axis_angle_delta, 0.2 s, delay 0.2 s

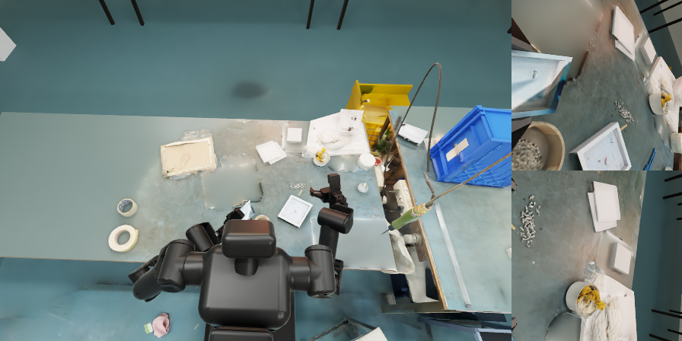R 460 -331 171, 78 21 -59, 26 -96 0, 107. L 318 44 93, 68 -47 -56, -65 -74 -17, 63. Camera -120 -34 1335, 49 2 -87, 4 -100 0

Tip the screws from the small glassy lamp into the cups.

left position: -1.2 -2.1 0.1; rotation: 0.21 -0.13 -0.97 4.1; gripper: 2.2
